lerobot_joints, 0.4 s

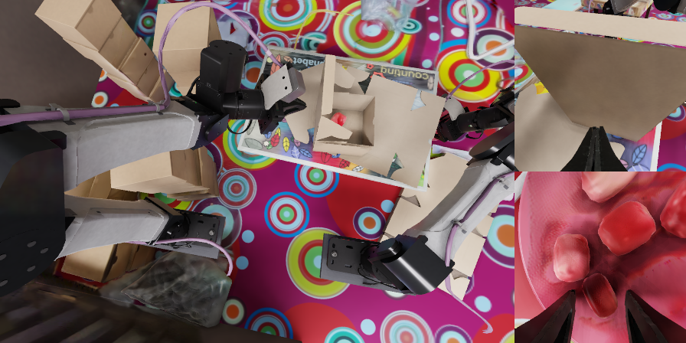R joints -37 178 142 -59 -21 -81, 434 -486 24, 16 33 -93, 69 -71 -13, 40. L joints -23 89 35 21 43 24, 298 -19 329, 29 -87 -40, -95 -33 1, 0. Camera 62 2 756, 19 10 -98, 16 -98 -8
{"right_j1.pos": -37.5, "right_j2.pos": 177.8, "right_j3.pos": 142.3, "right_j4.pos": -59.0, "right_j5.pos": -21.3, "right_j6.pos": -81.2, "right_grip.pos": 45, "left_j1.pos": -22.7, "left_j2.pos": 89.3, "left_j3.pos": 34.7, "left_j4.pos": 21.1, "left_j5.pos": 43.4, "left_j6.pos": 23.7, "left_grip.pos": 0}

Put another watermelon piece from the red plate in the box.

{"right_j1.pos": -37.2, "right_j2.pos": 178.5, "right_j3.pos": 143.4, "right_j4.pos": -59.4, "right_j5.pos": -21.1, "right_j6.pos": -80.8, "right_grip.pos": 34, "left_j1.pos": -22.7, "left_j2.pos": 89.3, "left_j3.pos": 34.7, "left_j4.pos": 21.1, "left_j5.pos": 43.4, "left_j6.pos": 23.7, "left_grip.pos": 0}
